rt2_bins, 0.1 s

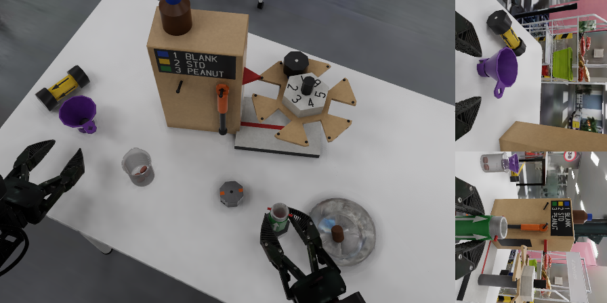R 399 17 104, 64 77 -2, 77 -64 2, 32. L 364 450 59, 95 11 -29, 11 -99 0, 56. Camera 158 -4 826, 39 19 -90, 43 -90 0

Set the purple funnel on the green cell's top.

0 128 128 128 128 128 128 201 131 131 125 128 128 128 101
